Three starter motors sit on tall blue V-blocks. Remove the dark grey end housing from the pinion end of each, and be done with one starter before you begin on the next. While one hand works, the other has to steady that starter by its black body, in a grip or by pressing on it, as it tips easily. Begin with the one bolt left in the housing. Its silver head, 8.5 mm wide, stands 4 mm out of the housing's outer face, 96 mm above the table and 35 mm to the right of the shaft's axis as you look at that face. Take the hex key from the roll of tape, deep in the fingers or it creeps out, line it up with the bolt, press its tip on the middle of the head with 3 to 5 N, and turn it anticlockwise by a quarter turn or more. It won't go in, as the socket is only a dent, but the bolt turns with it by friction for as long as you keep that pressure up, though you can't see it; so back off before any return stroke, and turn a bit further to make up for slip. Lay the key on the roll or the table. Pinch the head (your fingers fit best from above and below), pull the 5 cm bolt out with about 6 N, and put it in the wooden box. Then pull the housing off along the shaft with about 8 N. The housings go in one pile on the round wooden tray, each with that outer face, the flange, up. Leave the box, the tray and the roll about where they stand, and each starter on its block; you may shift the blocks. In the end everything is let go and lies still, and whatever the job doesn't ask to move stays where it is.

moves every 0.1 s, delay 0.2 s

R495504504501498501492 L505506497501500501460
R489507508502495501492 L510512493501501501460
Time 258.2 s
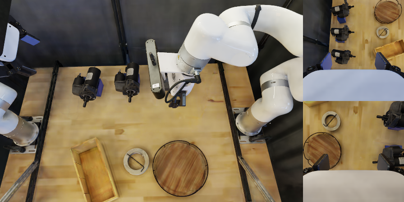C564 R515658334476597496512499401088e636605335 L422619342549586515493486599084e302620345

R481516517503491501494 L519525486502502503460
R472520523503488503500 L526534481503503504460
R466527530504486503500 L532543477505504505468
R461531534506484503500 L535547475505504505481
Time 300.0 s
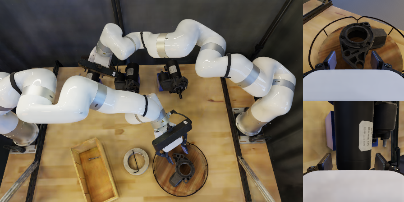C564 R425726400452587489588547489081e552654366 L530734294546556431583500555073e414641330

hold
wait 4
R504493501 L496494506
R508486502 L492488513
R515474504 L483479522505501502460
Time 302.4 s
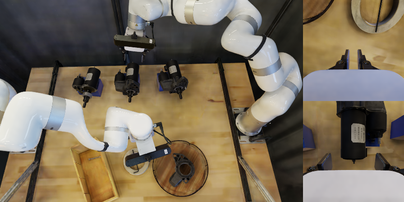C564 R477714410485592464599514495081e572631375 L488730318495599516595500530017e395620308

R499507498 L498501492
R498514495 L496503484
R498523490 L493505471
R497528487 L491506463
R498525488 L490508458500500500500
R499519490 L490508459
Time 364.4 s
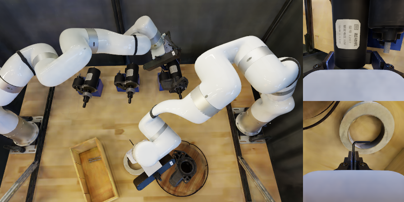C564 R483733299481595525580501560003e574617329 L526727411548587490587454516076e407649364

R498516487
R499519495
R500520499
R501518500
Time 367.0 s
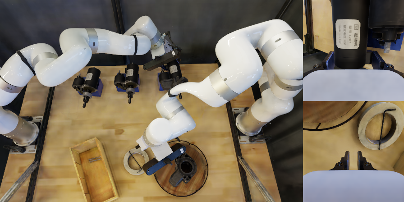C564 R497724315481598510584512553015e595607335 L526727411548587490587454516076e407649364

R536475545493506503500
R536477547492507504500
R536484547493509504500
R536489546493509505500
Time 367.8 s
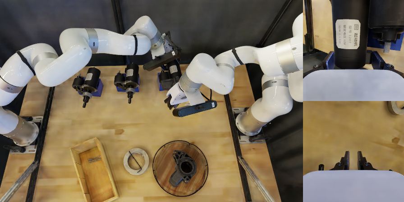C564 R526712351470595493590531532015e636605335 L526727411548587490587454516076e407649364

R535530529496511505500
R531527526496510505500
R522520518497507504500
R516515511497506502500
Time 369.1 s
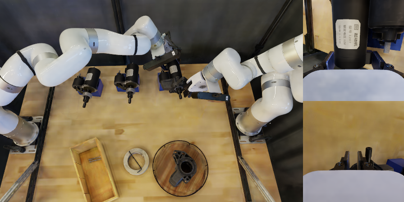C564 R542726371456590494589544513015e642606340 L526727411548587490587454516076e407649364

R499500509
R500500504
R499499503500500500485
R499499503500500500485
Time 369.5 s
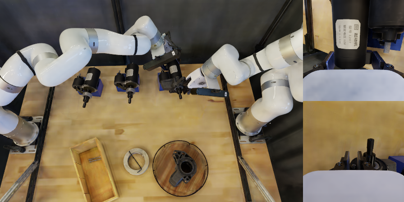C564 R541726373457590494589544513012e641606341 L526727411548587490587454516076e407649364

R499499503500500501493
R499499503500501501494
R499499503500501500494
R500499503501501500494
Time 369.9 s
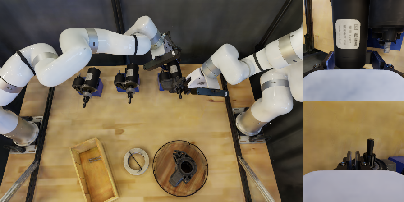C564 R541726373457590493589544513007e640606341 L526727411548587490587454516076e407649364

R500498503
R499498502
R499499502
R499499503
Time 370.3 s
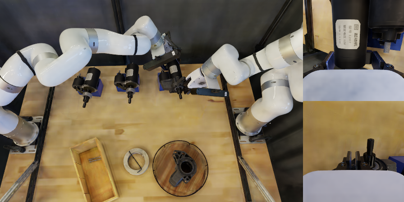C564 R541726373457590494589543513007e640606341 L526727411548587490587454516076e407649364

R499499503
R499499502
R499499502
R499499503
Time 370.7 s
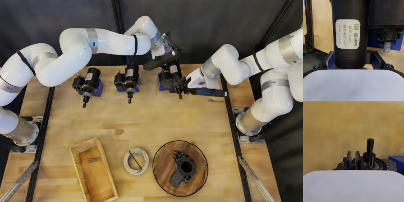C564 R541726373457590494589543513007e640606341 L526727411548587490587454516076e407649364

R499499503
R499498502
R499498502
R499499503
R499499503
R501499494
R502499486
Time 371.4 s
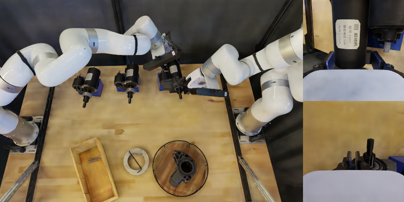C564 R541726373457590494589543513007e641606340 L526727411548587490587454516076e407649364

R502499481500499499494
R502499481500499498494 L498500505
R503500479502499492494 L497500507
R504500477503498486494 L497500506
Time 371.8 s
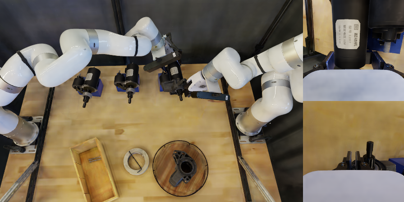C564 R542726367458591494590542511007e643607337 L527727409548587489587454516076e407649364

R497495478503498487494 L498500505
R491492481501501491494 L498500504
R480484479499504495494 L499501503
R472478477498507497494
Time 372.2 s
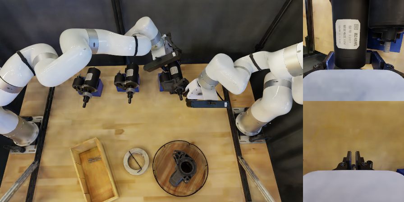C564 R543725357476597496596525510007e641606331 L527727410548587490587454516076e407649364

R463470471497509498494
R458467466495511498494
R454464464495511498494
R455465464495511498494
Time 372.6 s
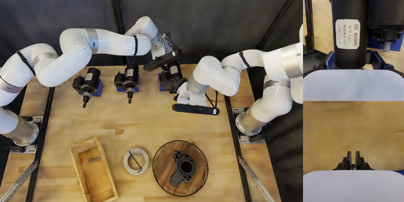C564 R530714345480598493598519492007e635605331 L527727410548587490587454516076e407649364

R453466463495511498494
R453468462495512498494
R450473462495512499494
R449478462494513499494
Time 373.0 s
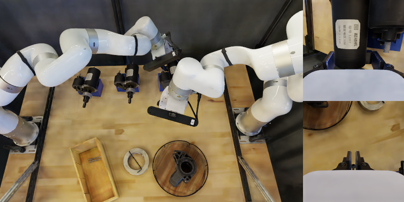C564 R511701330483598489595513471007e622603333 L527727410548587490587454516076e407649364

R449485462494513499494
R448489462494513500494
R448496461494513501494
R448501463494514501494
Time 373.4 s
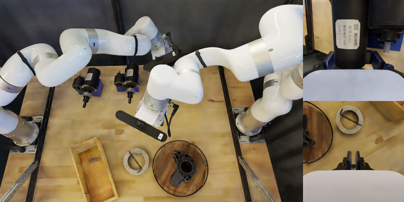C564 R488694312481597485584509447007e602605337 L527727410548587490587454516076e407649364

R448509464494514501494
R446514466495514502494
R447520467495515502494
R447523469495515502494
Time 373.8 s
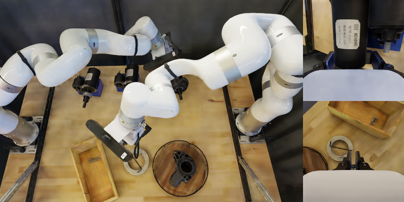C564 R466697297474595483569506428007e582612337 L527727410548587490587454516076e407649364

R448525471495514502494
R446524472495515503494
R451522476496514502494
R457520479497511502494
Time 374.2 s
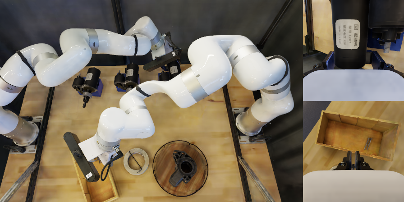C564 R447705285468593482553502415007e566624332 L527727410548587490587454516076e407649364

R468513487498508502494
R479509491499505501494
R488503497500503501494
R496500499
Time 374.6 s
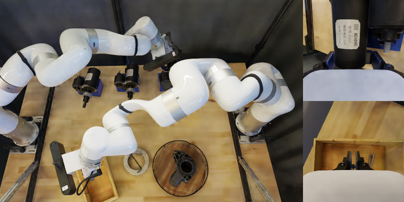C564 R434712277464592483541500409007e556636325 L527727410548587490587454516076e407649364

hold
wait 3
R500508500
R500516500499500500494
R502533500
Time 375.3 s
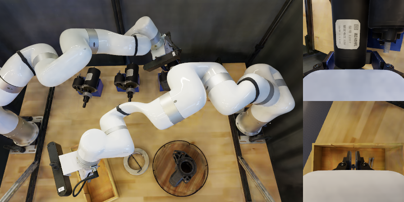C564 R432712277462591483541500409007e555639324 L527727410548587490587454516076e407649364

R502544500
R503550500
R503549500
R502538501
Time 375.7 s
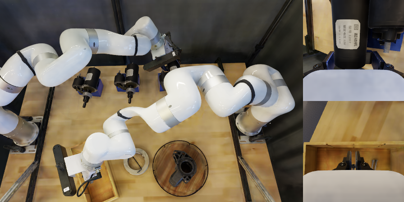C564 R432727277462591483541499409007e553643324 L527727410548587490587454516076e407649364

R502527501
R500512500500500500514
R500504500500500500513
R500500500500500501510
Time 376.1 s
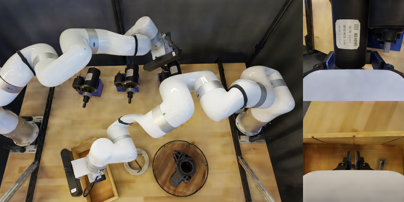C564 R433739277463591483541499409013e550648323 L527727410548587490587454516076e407649364

hold
hold
hold
hold
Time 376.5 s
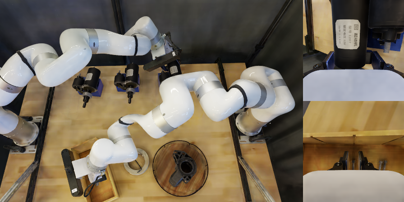C564 R433739277463591483541500409019e551648323 L527727410548587490587454516076e407649364

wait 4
R500492500
R500483500
R499465500
R499452500
R501450503500499500540
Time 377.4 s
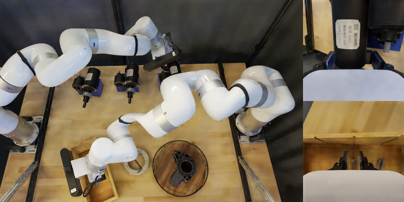C564 R433732277463592483541500409019e552645324 L527727410548587490587454516076e407649364

R504454505501498500540
R517470517505495499540
R529483526508492498525
R540491536511490497513
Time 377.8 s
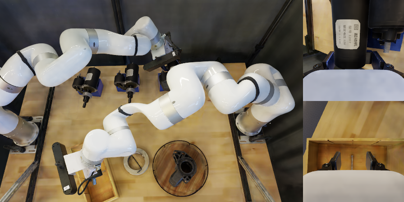C564 R436714280465592485545503411061e558635326 L527727410548587490587454516076e407649364

R547493540512489496505
R549493541512489496500
R549493541513488496500
R549494540513488496500
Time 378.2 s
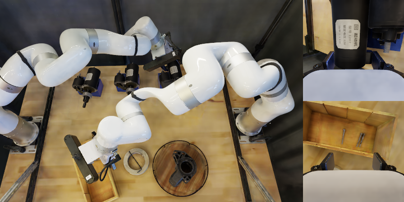C564 R457711300471596498562517423074e572619332 L527727410548587490587454516076e407649364

R548493541513488496500
R549494542513488496500
R549494542512488496500
R549496542512489496500
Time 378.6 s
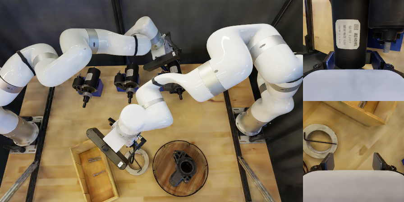C564 R474709315475596511575526439074e586610335 L527727410548587490587454516076e407649364

R548496542513489497500
R549497542513488496500
R549497542512489496500
R549498543512489497500
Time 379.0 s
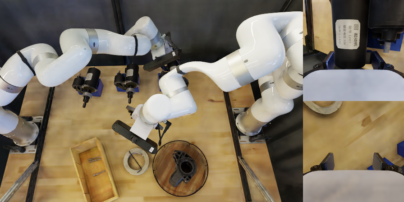C564 R494707333477594525586531460074e604604336 L527727410548587490587454516076e407649364

R549498542512489497500
R550498542512489496500
R549499542513489496500
R549499542512490497500
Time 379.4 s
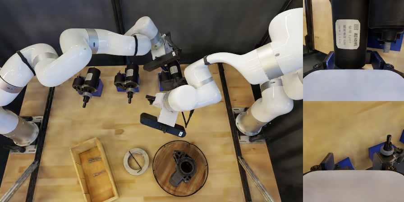C564 R514706351476589538593532484074e624603336 L527727410548587490587454516076e407649364

R549500541512489497500
R543500536510491497500
R538500530508493498500
R526499522506495499500
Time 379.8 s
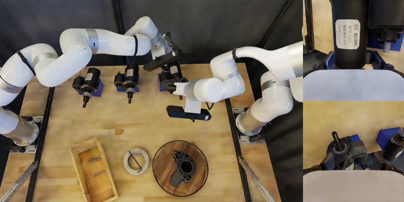C564 R533706368473583550596527506074e644608333 L527727410548587490587454516076e407649364

R518500514504497499500
R508500507
R503501502
hold
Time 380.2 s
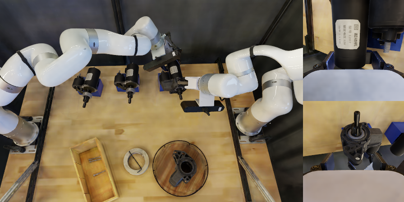C564 R541705375471579554596525513074e654612331 L527727410548587490587454516076e407649364

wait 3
R498503504
R495507508
R495513512
R495517513500500500500
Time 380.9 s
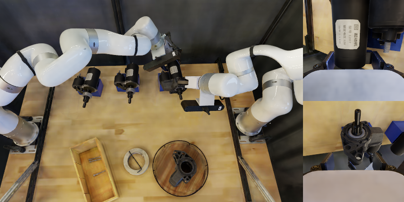C564 R539707377471579554596526514074e650610330 L527727410548587490587454516076e407649364

R496516510
R497514508
R498507504500500499460
R500503501500500499460
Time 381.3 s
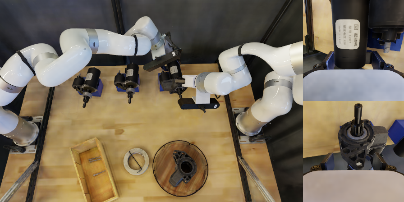C564 R537712381470579554595527514074e643607330 L527727410548587490587454516076e407649364

R499500500500500500460
R500500500500500500460
R500500500500500500460
R500501500500500500460
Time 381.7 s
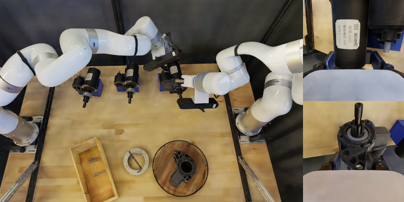C564 R537713381471579554596526514051e641606330 L527727410548587490587454516076e407649364

hold
hold
hold
hold
